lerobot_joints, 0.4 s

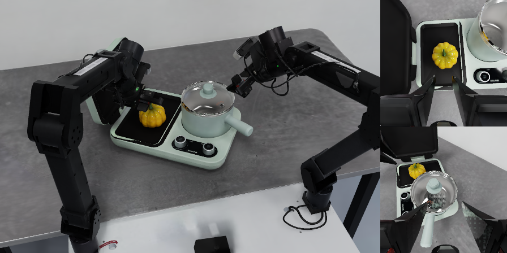R joints 19 61 56 -36 -14 -16, 296 -163 221, 59 44 -68, 64 -77 5, 67. L joints -31 88 73 -46 2 5, 324 111 160, 38 -25 -89, -58 -81 -2, 32. Camera -630 192 963, 71 -17 -68, -23 -97 0
{"right_j1.pos": 18.9, "right_j2.pos": 61.2, "right_j3.pos": 55.8, "right_j4.pos": -35.8, "right_j5.pos": -14.4, "right_j6.pos": -16.1, "right_grip.pos": 76, "left_j1.pos": -30.9, "left_j2.pos": 88.4, "left_j3.pos": 72.6, "left_j4.pos": -45.7, "left_j5.pos": 2.0, "left_j6.pos": 5.4, "left_grip.pos": 36}

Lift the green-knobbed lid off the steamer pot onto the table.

{"right_j1.pos": 21.0, "right_j2.pos": 72.0, "right_j3.pos": 69.2, "right_j4.pos": -48.1, "right_j5.pos": -16.0, "right_j6.pos": -20.2, "right_grip.pos": 75, "left_j1.pos": -31.0, "left_j2.pos": 88.4, "left_j3.pos": 72.8, "left_j4.pos": -45.3, "left_j5.pos": 3.4, "left_j6.pos": 6.3, "left_grip.pos": 36}
